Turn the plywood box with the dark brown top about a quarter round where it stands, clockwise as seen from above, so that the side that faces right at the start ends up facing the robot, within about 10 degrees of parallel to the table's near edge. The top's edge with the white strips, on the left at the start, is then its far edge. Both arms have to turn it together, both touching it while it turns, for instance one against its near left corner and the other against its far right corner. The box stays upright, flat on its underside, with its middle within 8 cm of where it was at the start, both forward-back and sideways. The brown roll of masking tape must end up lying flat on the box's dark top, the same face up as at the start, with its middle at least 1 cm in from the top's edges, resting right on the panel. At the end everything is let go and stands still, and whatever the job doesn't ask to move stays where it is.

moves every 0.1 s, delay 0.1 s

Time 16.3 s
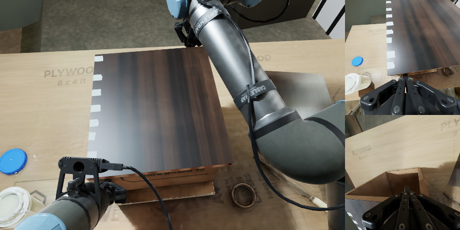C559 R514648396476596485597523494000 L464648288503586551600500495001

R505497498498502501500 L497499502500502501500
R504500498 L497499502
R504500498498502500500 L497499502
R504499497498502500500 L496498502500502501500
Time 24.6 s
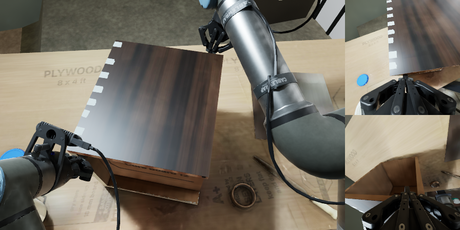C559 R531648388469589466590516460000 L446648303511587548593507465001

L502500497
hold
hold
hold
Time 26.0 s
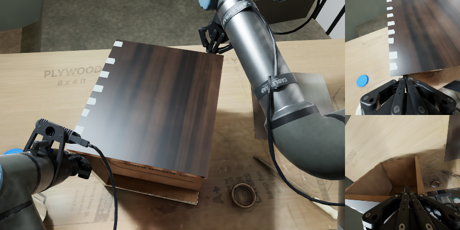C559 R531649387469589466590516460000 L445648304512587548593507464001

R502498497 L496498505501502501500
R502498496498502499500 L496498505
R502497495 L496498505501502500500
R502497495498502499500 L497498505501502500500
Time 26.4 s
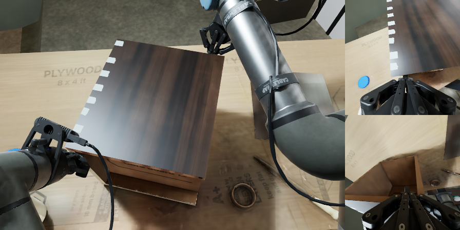C559 R532649386469588464589514457000 L444648305512587548592508463001

R502497496 L497498505501503500500
R502497496498502500500 L497497505
R502497496 L496497505501502501500
R502497496498502500500 L496497505
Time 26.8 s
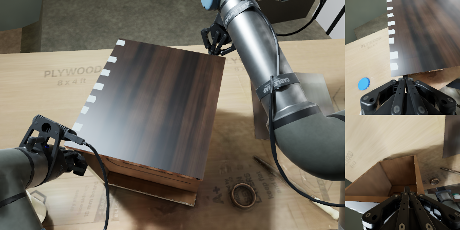C559 R533649386469588463589513456000 L443649306513587548591508460001

R501497496 L496497505501502501500
R502497495498502499500 L496497505
R502497495 L496498505501503500500
R502497495498502499500 L496498505
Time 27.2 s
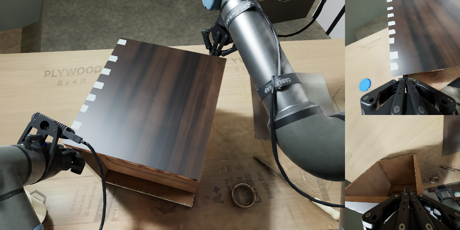C559 R533649385469587462588511454000 L442648307514587548590509458001

R502497495 L496498505501503500500
R502497495498502500500 L496497505
R503497494499502500500 L496497505500502501500
R502496495498503500500 L496498505
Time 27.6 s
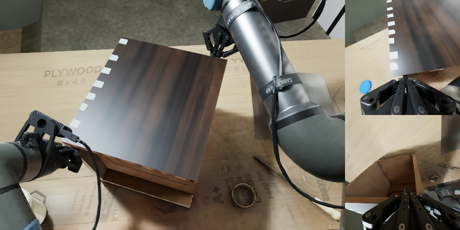C559 R534649383469587461587510452000 L440648309515587547589509456001

R502497495 L496498505501502501500
R502496495498502499500 L497498505501503500500
R500500500500500500500 L500500500500500500500
R500500500 L500500500500500500500
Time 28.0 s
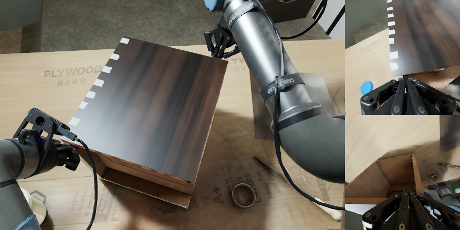C559 R535649382469586460586508450000 L439648310516587547588509453001

R499501502
hold
hold
hold
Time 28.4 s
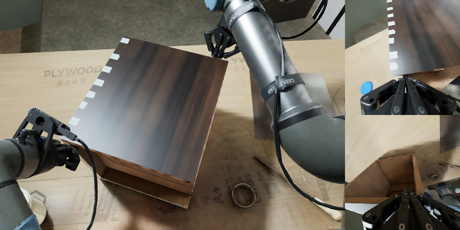C559 R535649382469586461586509450000 L439648310515587547588509454001

R499499502501499500500 L502499499500498500500
R498498502502498501500 L504498498500497500500
R499498501501499500500 L502499499
R500499498 L499500501500501500500
R502498496498502499500 L497500503
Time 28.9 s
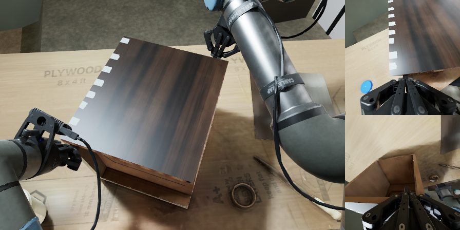C559 R535649383469587461587509451000 L440648310514587547589510456001

R502499495 L496500504500502500500
R502498495498502499500 L496499505501502500500
R503498495499502499500 L496498505501503500500
R503497495498502499500 L496498505
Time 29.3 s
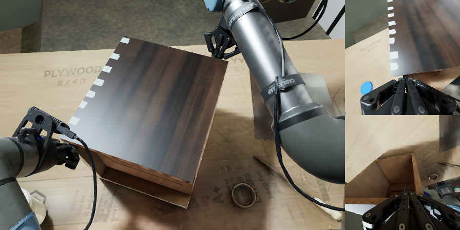C559 R535649382469586460586508450000 L439648311516587547588509453001

R503497494499502499500 L496498505501502501500
R502496494498502499500 L495498505501502501500
R502497494 L495498506501503501500
R502496493498502500500 L495498506
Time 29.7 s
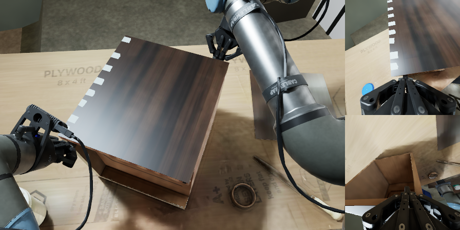C559 R536649380469586459585505447000 L437648312517587547586510451001

R502497494499503499500 L496498505501503500500
R500500500500500500500 L500500500500500500500
R500500500500500500500 L500500500
L502500497
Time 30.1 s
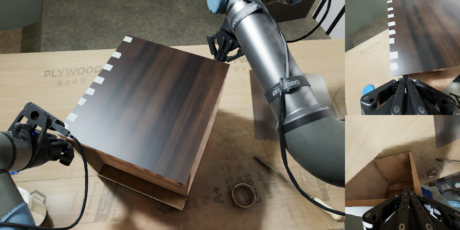C559 R537649379469586458584504446000 L436648313517587547586510449001

hold
R500498500
R500498500
R498494502502499501500 L503499498
R497491504503497502500 L505499497501498500500
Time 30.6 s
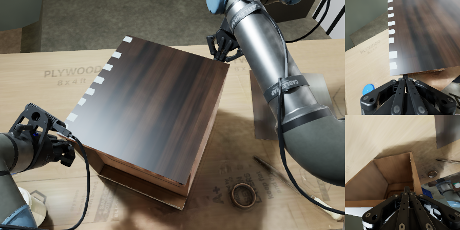C559 R536650379469585458584504446000 L437648312517587547586510450001

R498492502502498502500 L503499498
R499497498500500500500 L499499502501500500500
R500501495498502499500 L496499504500503500500
R501500494498502499500 L496499505
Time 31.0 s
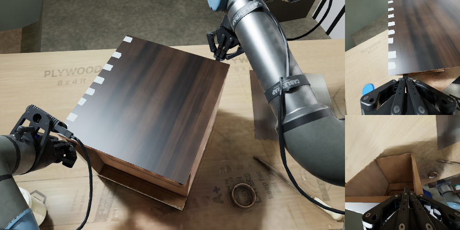C559 R536648380468586460585506447000 L437648312517586548586511451001

R501499493 L496500504500502500500
R502499493498502499500 L496499504500502500500
R501498493498502499500 L496498505501503501500
R501498494498502499500 L496498506
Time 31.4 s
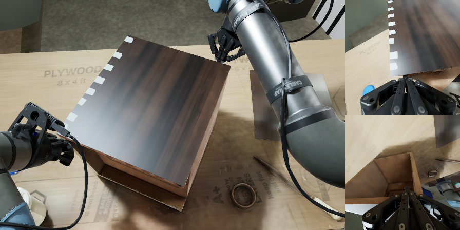C559 R537648378469585458583504445000 L436648314518587546585510448001

R502498493498502499500 L496498506501502501500
R501498493 L496498506501503500500
R502498493498502499500 L496498506501503500500
R501498493498502499500 L497498506501503500500
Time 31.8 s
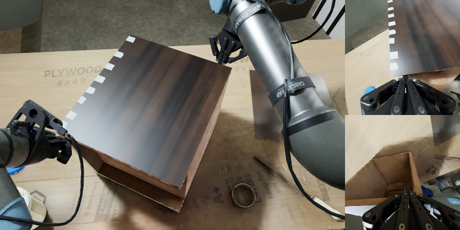C559 R538648376469585458582501443000 L434649315519586546583511445001

R502498493498503499500 L497497506
R502498493498502499500 L496497506501503501500
R501498493498502499500 L496497506
R501498493 L496497506501503500500
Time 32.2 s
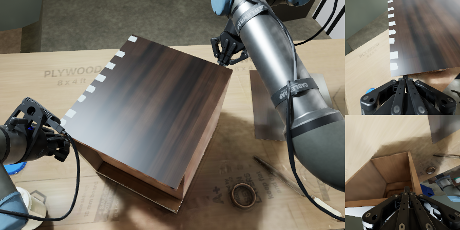C559 R539648374469584456580499441000 L433649317520587546581511443001

R501498493499502499500 L497497507501502500500
R501498493499502499500 L497498507501503500500
R502498493498503499500 L497498507502503501500
R501498493498502499500 L497498506502503500500
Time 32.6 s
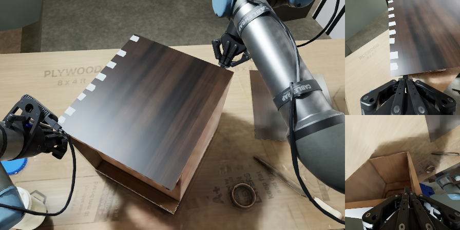C559 R540648372469584456579497439000 L432649318522586546579512440001

R501498493498502499500 L497497506501502500500
R501498493499502499500 L497497506501502500500
R501498492499502499500 L497498506501503501500
R501498493499502499500 L498498506501503501500
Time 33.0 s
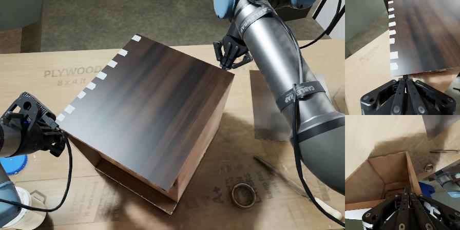C559 R541648370469584455577494436000 L431649320523586546577512438001

R501498493498502499500 L498497507501503500500
R501498493 L498497507
R502498493498502499500 L498497507501503500500
R501497493 L498497506501503501500
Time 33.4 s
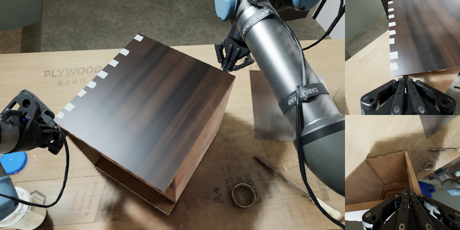C559 R541648368469584455575492435000 L430649322524586545576512436001

R501498493499503499500 L498497506501503501500
R501498492499502499500 L499498506502502500500
R501498492499503499500 L498498507502503500500
R501498493498502499500 L499498507502503500500
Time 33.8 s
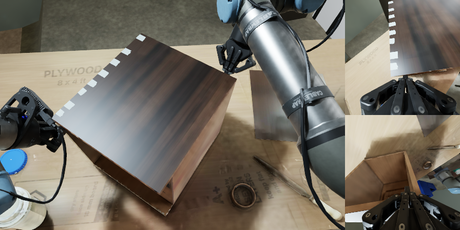C559 R542648366469584454573490433000 L429649323525586545573513433001

R501498493 L498498507
R501498493498502499500 L499497506501502500500
R501498493 L499497506501503501500
R501498493499502498500 L499497506501503501500
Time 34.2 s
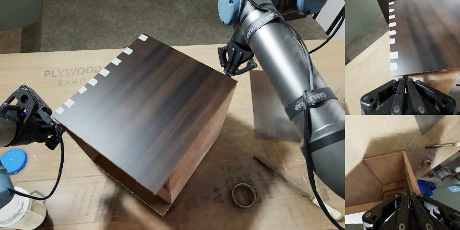C559 R543648364469583454571488431000 L428649325526585545571514431001

R501498493499502499500 L499497507501503500500
R501498493 L499497507
R500498495499501500500 L500498505
R500498495499501499500 L500498504501502500500
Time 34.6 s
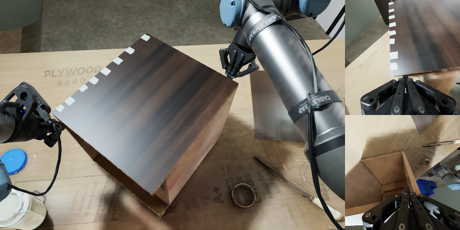C559 R544648362469583453570486430000 L428649327528585544569514429001

R500498495 L500498505
R500498495499502499500 L500497505501502501500
R500498495 L500497505501502501500
R500498495 L500497504
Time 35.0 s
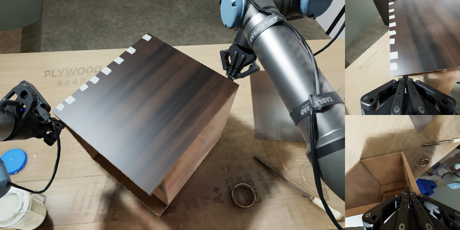C559 R544648361470583453568485429000 L428649328528585544568515428001

R500498495 L500497505
R499498496500501500500 L500498504
R499498496 L500498504501502500500
R499498496499502499500 L500498504
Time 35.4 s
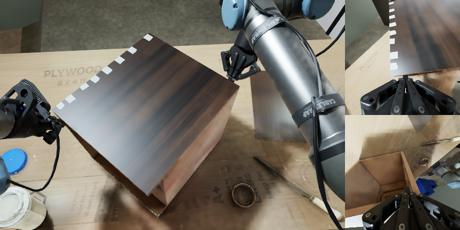C559 R545648360470583453567484428000 L427649329528585544567515427001

R500498496 L500497504
R500498496 L500497504
R499499497 L500497503501501500500
R499499497 L501498504
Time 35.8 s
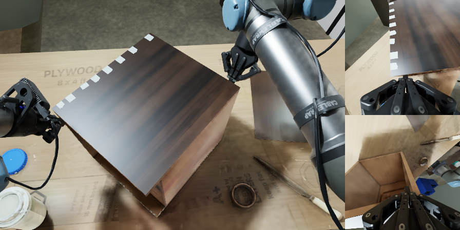C559 R545648359470583453566483427000 L427648330529585543566515426001

R499499496500501500500 L501498504
R500499496 L500498505501502500500
R500498496499501499500 L500497504
R499498497 L501497503
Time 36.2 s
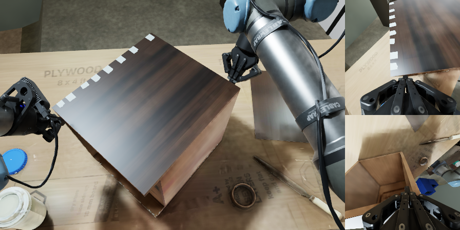C559 R545648358469583454565483426000 L427649331529585543565515425001

R499498497 L501497502
R498499499 L501498502
R498499499 L501498502
R498499499 L501497502
R498499499 L501497502
R498499499 L501497502
R498499499 L501498502
R498499499 L501498501
R498499499 L501497501
R498499499 L501497502
R498499499 L501498502
R498499499 L501498501
R498499499 L501497501
R498499497499501500500 L500496504502501500500
R499500495499502500500 L499495506
R499500493499503500500 L499495508502503500500
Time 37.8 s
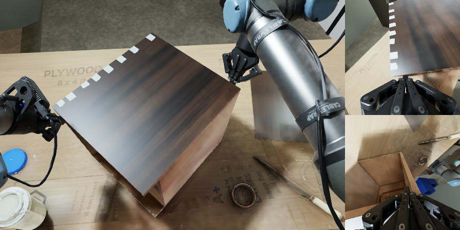C559 R545648358470583453564481426000 L427648331530585543564516425001

R500499493499502499500 L499495508502503500500
R500498493499502499500 L500496507502503500500
R500498493499502499500 L501497507502502500500
R500498492 L500497507501503500500
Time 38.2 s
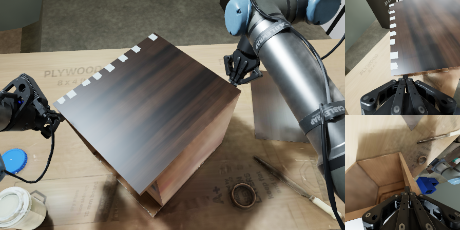C559 R546648356470583453562480424000 L426648333531584543562517423001

R500498493499502499500 L500497508501503501500
R500498493 L501497507501503500500
R500498493499503499500 L501497507502503500500
R499499492 L501497507502503500500
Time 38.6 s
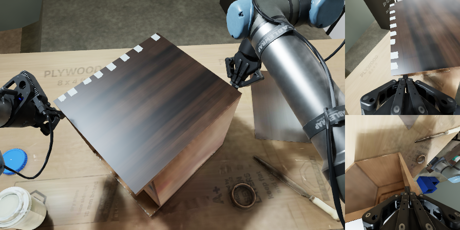C559 R546648353469583453560478423000 L426648335532584543559517421001

R499498493499503499500 L501497507
R499498493 L501497508501502500500
R499498493499502499500 L501497508501503500500
R499498492499502499500 L501497508501504500500
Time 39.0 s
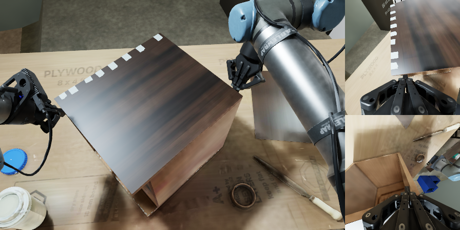C559 R547648351469583453557477421000 L426648337533584543557518420001

R499498493 L501497507501503500500
R499499493500502499500 L501497507501503500500
R499499493500502499500 L501498507502503500500
R499499493499503499500 L502498507502503501500
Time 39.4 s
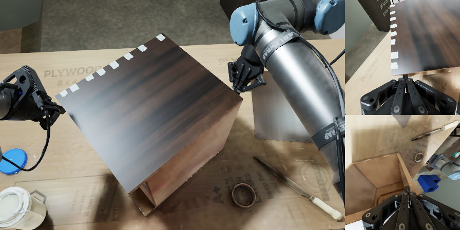C559 R547648349469583454555475420000 L425648339535584542554518418001

R499498493 L502498508502503500500
R499498493499502500500 L502497508
R499498492500502499500 L502497508501503500500
R499498493500503499500 L501497507
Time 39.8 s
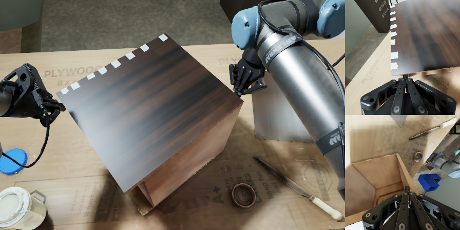C559 R548648347469583454552474419000 L425648342536584542551520417001

R498498493 L501497507501503501500
R498499493499502500500 L502498507501503500500
R498499493499502499500 L502498508501504500500
R498498493499503499500 L502498507501503500500
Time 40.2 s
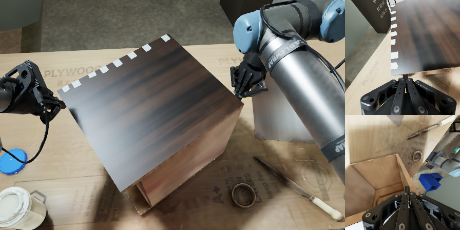C559 R548648345469583454549473417000 L425648344537584541548520415001

R498498493 L502497507502503500500
R499498493500502500500 L502497507502503500500
R498498493500502500500 L502497508502503500500
R498499493500503499500 L502497508
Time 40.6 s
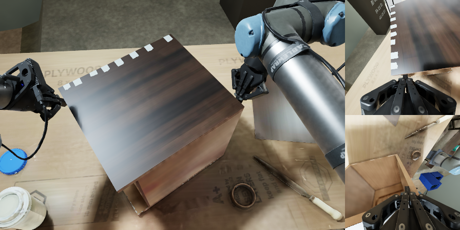C559 R548648343468583455546472416000 L425648346538583540546521414001

R498499493 L502497508501503500500
R498499493500502500500 L502497508501503500500
R498499493500502500500 L503498507501503500500
R498499493500503500500 L503498507501503500500
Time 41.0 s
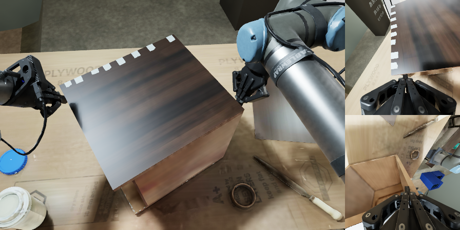C559 R548648340468584456543472414000 L425648348539583540543522412001

R498498493500503499500 L503498507501503500500
R498498494 L503497508501503500500
R498498494499502500500 L503497507501503500500
R497499494500502500500 L503497508502503500500
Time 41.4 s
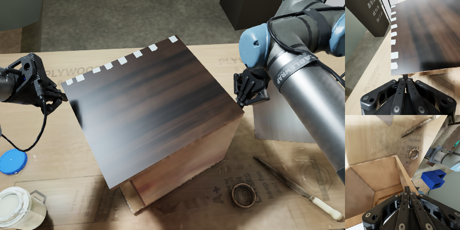C559 R548648339467584457540471413000 L426648350540583539540522411001

R497499493500503500500 L502498507502503500500
R498499495 L502498506
R498498496 L503498505
R498499496500501500500 L503497505500502500500
